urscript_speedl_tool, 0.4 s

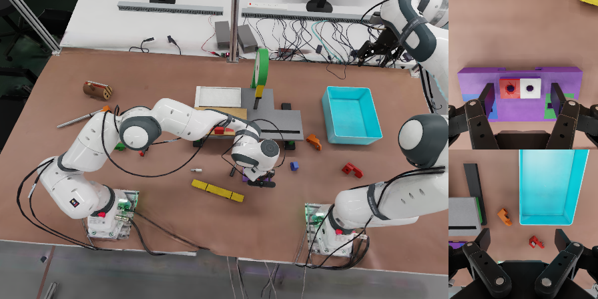R 593 686 674, 0 100 -8, 100 0 -4, 87. L 169 1083 332, -1 100 0, -100 -1 8, 66. Camera 1113, 1 91 41, 100 -1 0

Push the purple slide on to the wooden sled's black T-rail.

speedl(in_tool([0.000, 0.000, 0.000, 0.00, 0.00, 0.00]), a=5) # right
rq_move(0) # right
speedl(in_tool([0.001, -0.002, 0.000, 0.00, 0.00, -0.01]), a=5) # left
rq_move(178) # left
